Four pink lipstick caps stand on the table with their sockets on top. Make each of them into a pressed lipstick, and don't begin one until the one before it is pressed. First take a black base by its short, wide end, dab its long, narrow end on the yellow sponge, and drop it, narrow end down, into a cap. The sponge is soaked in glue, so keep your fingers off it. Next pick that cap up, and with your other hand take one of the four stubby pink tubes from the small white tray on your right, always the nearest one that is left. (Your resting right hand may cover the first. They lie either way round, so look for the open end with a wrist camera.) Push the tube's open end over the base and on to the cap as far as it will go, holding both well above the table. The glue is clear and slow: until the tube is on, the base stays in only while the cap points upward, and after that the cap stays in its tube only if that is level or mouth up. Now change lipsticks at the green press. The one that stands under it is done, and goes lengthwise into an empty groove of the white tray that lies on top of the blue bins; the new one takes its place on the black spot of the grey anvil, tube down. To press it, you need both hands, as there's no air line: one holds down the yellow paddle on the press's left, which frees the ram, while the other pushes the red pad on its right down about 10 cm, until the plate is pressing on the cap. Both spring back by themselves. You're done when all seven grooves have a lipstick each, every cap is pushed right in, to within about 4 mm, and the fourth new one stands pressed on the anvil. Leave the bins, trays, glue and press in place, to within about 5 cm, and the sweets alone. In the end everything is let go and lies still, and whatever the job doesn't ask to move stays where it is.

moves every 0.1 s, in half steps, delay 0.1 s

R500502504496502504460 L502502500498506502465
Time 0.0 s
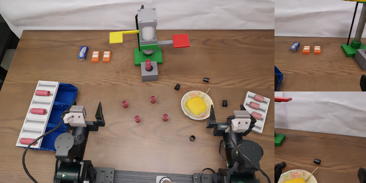C565 R565665311508509599600493493094 L443667322511510599599497489094

R501504508495504508460 L506506500494512502465
R504506522487512519475 L522512498487530509482
R506500530486522529493 L540514497481550512500
R513500539479532540500 L560514493481570514500
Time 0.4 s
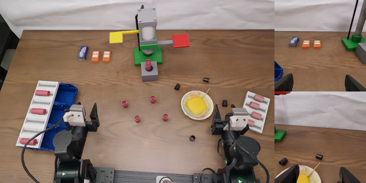C565 R564670313508518598600497492050 L442672322514519597599497486059

R522484546482542548500 L577504490485586513500
R527476556482550556500 L591506487495594512500
R525478560483554562500 L593508486503596512500
R523482564481556564500 L589514487513590509500
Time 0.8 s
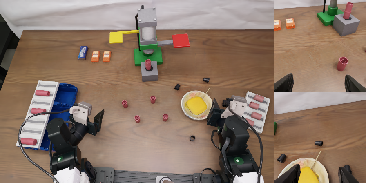C565 R565675320518542589595515474048 L450683320545538581588493454059

R521488566481556566500 L579516490519582507500
R518490571481556568500 L574522492520574504500
R516488573482558570500 L572528492520570504500
R512488577482556570500 L566532497520568502500
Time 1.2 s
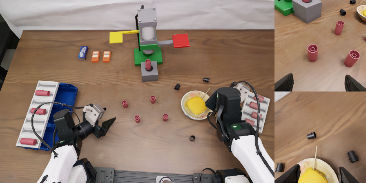C565 R568681328524568569577530443048 L461694316571541556565490425059

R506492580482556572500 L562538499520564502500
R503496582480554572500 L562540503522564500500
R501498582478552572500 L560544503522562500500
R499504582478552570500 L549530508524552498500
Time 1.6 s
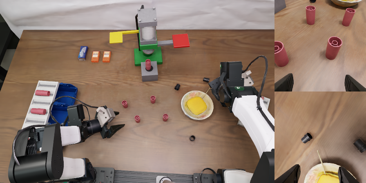C565 R570685338517587546544535417048 L471705312585543530538489408059

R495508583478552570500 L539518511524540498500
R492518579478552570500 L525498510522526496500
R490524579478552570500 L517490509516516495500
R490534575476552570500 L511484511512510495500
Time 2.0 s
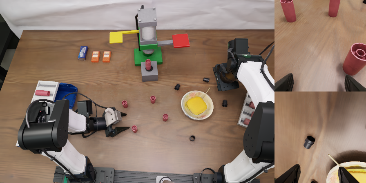C565 R572690348496597525508525403048 L475711312589543517521494402059

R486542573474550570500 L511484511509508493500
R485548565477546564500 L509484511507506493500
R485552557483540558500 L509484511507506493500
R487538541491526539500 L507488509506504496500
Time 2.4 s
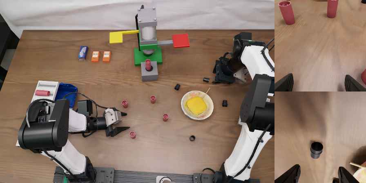C565 R571701357470595511478505403048 L476710312589542516519497402059

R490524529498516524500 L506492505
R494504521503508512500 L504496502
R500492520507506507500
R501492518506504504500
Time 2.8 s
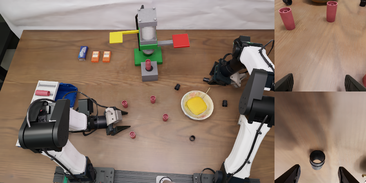C565 R569707358459591509470496405048 L476709312590540515517498402059

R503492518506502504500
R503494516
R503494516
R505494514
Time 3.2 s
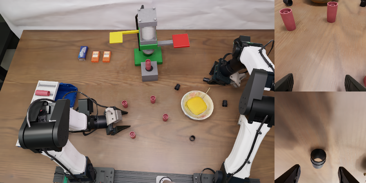C565 R569707359459590510469497405048 L476709313590540515517499402059

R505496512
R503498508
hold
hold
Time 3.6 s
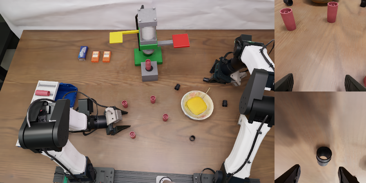C565 R570706361458590512469498405048 L477709313590540515518498402059

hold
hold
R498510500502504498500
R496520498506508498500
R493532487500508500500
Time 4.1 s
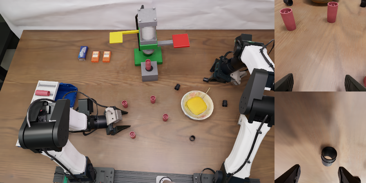C565 R570707363459590516468502405048 L477709313590540515518498402059

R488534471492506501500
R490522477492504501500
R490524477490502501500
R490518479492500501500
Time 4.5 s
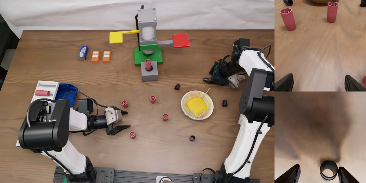C565 R570711362459590517464501407048 L477709313590540515518498402059

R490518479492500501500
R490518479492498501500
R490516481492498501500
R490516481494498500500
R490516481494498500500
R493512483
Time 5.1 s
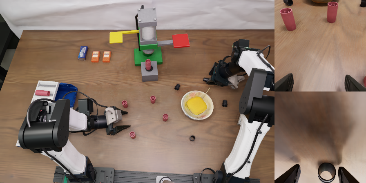C565 R570712361459590516464500407048 L477709313590540515518498402059

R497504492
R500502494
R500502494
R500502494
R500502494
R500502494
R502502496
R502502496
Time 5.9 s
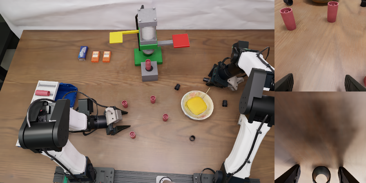C565 R569713360458590515464499407048 L476709313590540515518498402059

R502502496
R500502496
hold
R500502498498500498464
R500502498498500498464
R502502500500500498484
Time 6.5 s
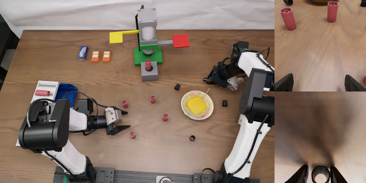C565 R569713360458589515464499407024 L476709313590540515518498402059

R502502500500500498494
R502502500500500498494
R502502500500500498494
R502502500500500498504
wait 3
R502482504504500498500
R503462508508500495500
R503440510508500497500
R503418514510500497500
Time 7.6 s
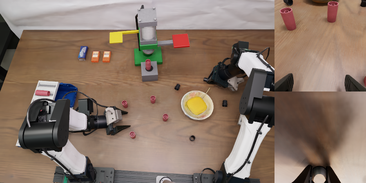C565 R570713359459590514464498407019 L476709313590540515518498402059

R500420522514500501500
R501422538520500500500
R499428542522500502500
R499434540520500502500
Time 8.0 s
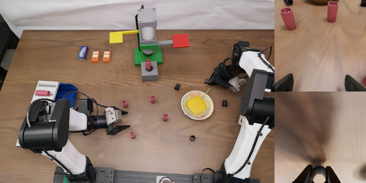C565 R570711356461591510464495407019 L476709313590540515518498402059

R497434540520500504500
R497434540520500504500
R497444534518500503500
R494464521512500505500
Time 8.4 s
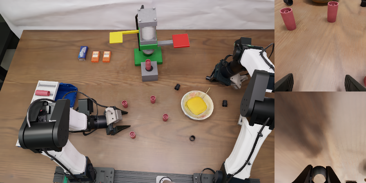C565 R571706359462591515464500407019 L476709313590540515518498402059

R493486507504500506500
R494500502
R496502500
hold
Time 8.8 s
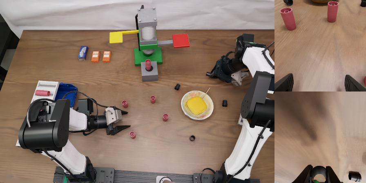C565 R570703361460590519464503407019 L476709313590540515518498402059

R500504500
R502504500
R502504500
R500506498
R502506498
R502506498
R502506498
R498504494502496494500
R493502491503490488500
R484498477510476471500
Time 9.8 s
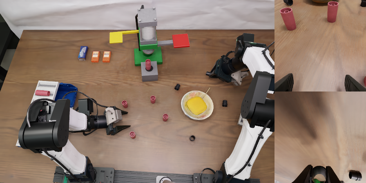C565 R570702361460590519464504407019 L476709313590540515518498402059

R479492466518464454500
R477480458525454442500
R482476455529448433500
R488484449528448427500
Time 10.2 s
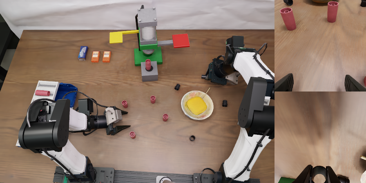C565 R564701358473593523483519403019 L476709313590540515518498402059

R492490446526446424500
R495492444524448422500
R500490446526448420500
R501488444526450420500 L488496505500494498500
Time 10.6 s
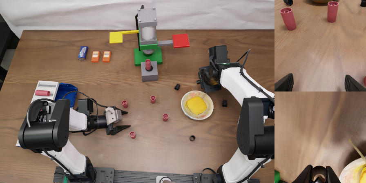C565 R557698351496593536520536409019 L476709313590540515518498402059

R503488444525450418500 L477494510500488498500
R503492444525450418500 L452494530500472498500
R503496444525452418500 L431494546500458498500
R503502442523452416500 L434508551494452496500
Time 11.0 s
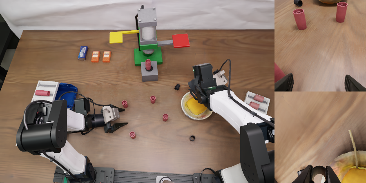C565 R552695344513582556557539428019 L472708318589539525525503403059

R503506442523454416500 L446522553486452497500
R507518443516460420500 L466534531475464494500
R514530445508466427500 L481544508467472493500
R522544454495480442500 L487536493471482494500
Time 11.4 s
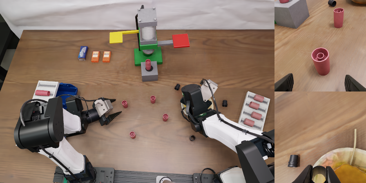C565 R547696338521565573584526453019 L465707329582537544544510410059

R529556460484490455500 L491530487478488496500
R529562468479498468500 L495526484482492495500
R528556470480500478500 L495526484484494497500
R522544474485502483500 L495524482484494497500
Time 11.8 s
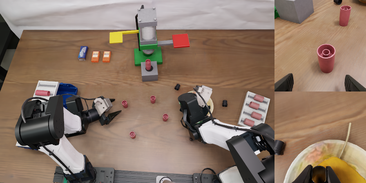C565 R548702334527564572591508459019 L464708330581537546547505412059

R520538474489502485500 L495524484486494497500
R520536476489502485500 L495520486488496499500
R520534476489502487500 L497512492492498499500
R518516480493502491500 L498504498
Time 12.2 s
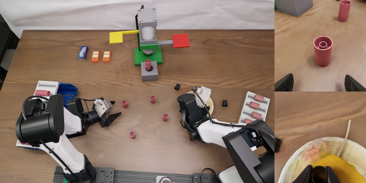C565 R548704334528564571591506459019 L464710328580539545549499413059

R515502485500502494500
R499470492510496497500
R482438497518492501500
R433430493520472500500
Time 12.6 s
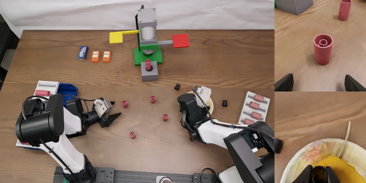C565 R548701334527562574591508460019 L464711328580540545549498413059

R392442485518456495500
R364470479513444489500
R352482480511438489500
R346496480511436487500
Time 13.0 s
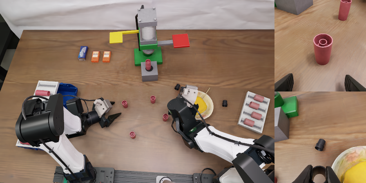C565 R528691333506553584598513485019 L464711328580540545549498413059

R340510483511432485500
R336514483511430485500
R336516481511430483500
R340514481511432483500
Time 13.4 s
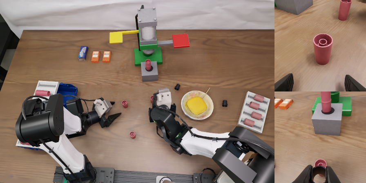C565 R501691331476547585597510522019 L464711328580540545549498413059

R346512480513434485500
R382510483511446487500
R414510485507458489500
R453510488505474494500
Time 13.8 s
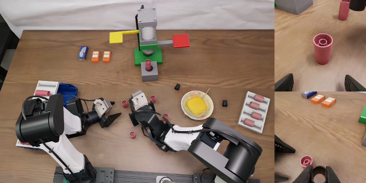C565 R479692329454545576586503550019 L464711328580540545549498413059

R475508492504486496500
R489510493502492496500
R494508496502496496500
R494508496
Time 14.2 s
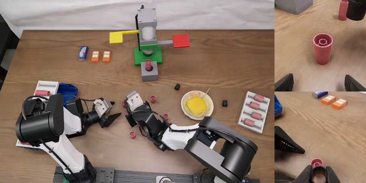C565 R476692328449545573583502556019 L464711328580540545549498413059

R494508498
R496508498
R500504500
hold
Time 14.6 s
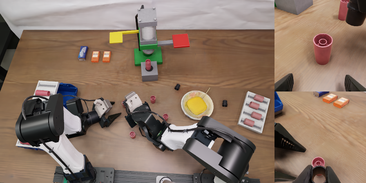C565 R475693328449545573582500557019 L464711328580540545549498413059

hold
hold
hold
R493500511502500502500
R484498521504500506500
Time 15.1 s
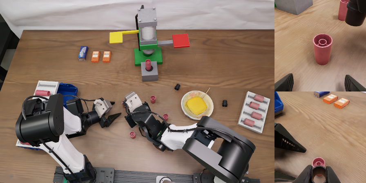C565 R475693328448545573582500558019 L464711328580540545549498413059

R473500534504500506500
R471500540504502506500
R478506532
R489516519500500500500
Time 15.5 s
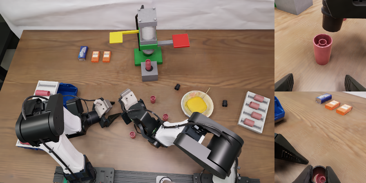C565 R469692332446540574581501558019 L464711328580540545549498413059

R501520510
R505518508498502498500
R507508507
R507504507
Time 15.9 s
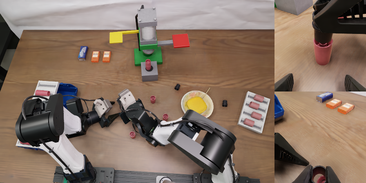C565 R468695333446541574581501558019 L464711328580540545549498413059

R507500509
R507500507
R507500507
R507500507
R505502508
R504500506
R502502504
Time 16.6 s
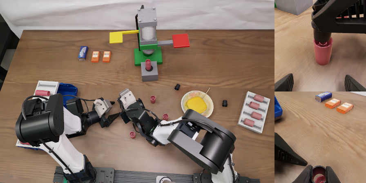C565 R468695333447541574582501558019 L464711328580540545549498413059

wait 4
R502500500
R502500502
hold
hold
hold
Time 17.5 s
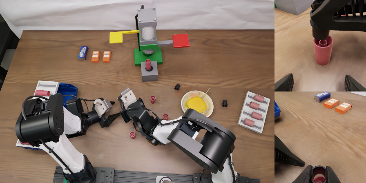C565 R469695334447541574582501557019 L464711328580540545549498413059

hold
R502510498498498498500
R502518496496498496500
R504526496496500494500
R506532496495500492500
R506526496496500494500
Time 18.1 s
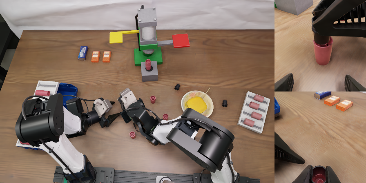C565 R469698334447543573582501558019 L464711328580540545549498413059

R504520498496500494500
R504512498
R502510498
R502508498
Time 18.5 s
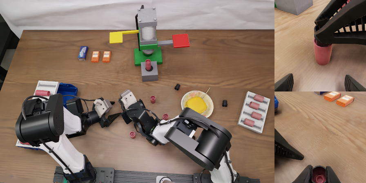C565 R469700333448544573582500558019 L464711328580540545549498413059

R502508498
R502506498
R502506498
R502504500
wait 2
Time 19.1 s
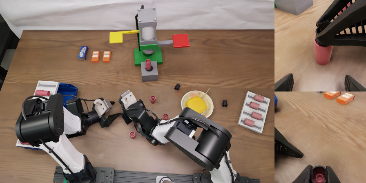C565 R470701333449546573582500558019 L464711328580540545549498413059

R500500500500500500528
R500500500500500500528
R500500500500500500515
hold
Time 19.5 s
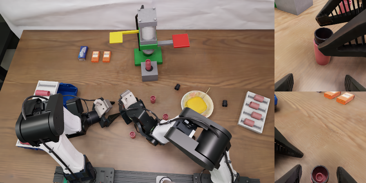C565 R470701333449546573582500558045 L464711328580540545549498413059

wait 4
R498484502502500504500
R496470502504500506500
R501446492507500509500
R505424484509500511500
R552424474497520514500
R600444466485540513500
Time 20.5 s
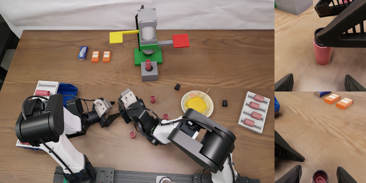C565 R470696333448544573582501558045 L464711328580540545549498413059

R642470468473560514490
R661480475469576519490
R669480480468584523494
R675480486470590525500
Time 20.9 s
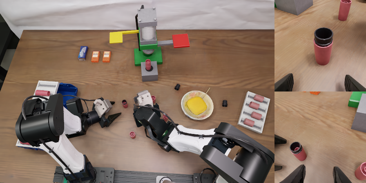C565 R490693326468558575594509533036 L464711328580540545549498413059

R673480486472590526500
R669484482474590526500
R667488478474590524500
R663486479476588524500
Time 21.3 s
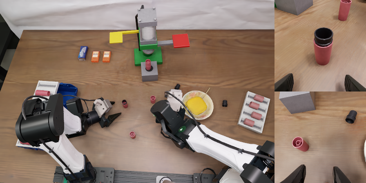C565 R519693323499574568598515485035 L464711328580540545549498413059

R653480484480586524500
R644474488482582524500
R637476487480578524500
R637482485478576522500
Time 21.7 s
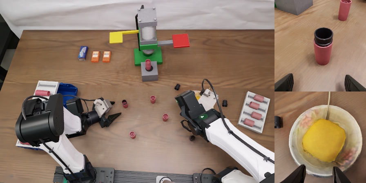C565 R548693318524586546578511438035 L464711328580540545549498413059

R633484485478572520500
R631490483475570518500
R605498485477556514500
R581500489483542511500
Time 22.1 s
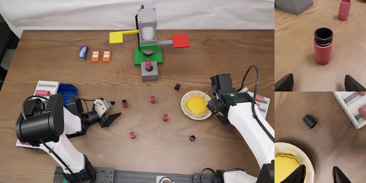C565 R573691314530594518543504410035 L464711328580540545549498413059

R544498496491522507500
R522498498496510502500
R504496502
hold
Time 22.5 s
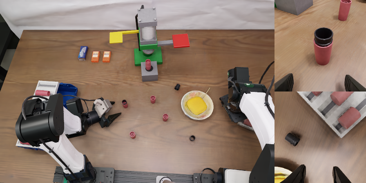C565 R581691313528596508529499404035 L464711328580540545549498413059

hold
hold
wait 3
R508500497502508504500
R514502495503514508500
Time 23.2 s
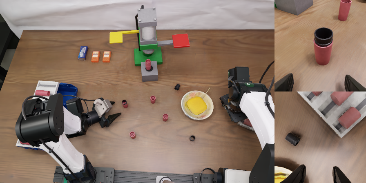C565 R581691313528596508529499404035 L464711328580540545549498413059

R529506490504530524500
R537508487505542536500
R543512484506552548500
R539514485509556555500
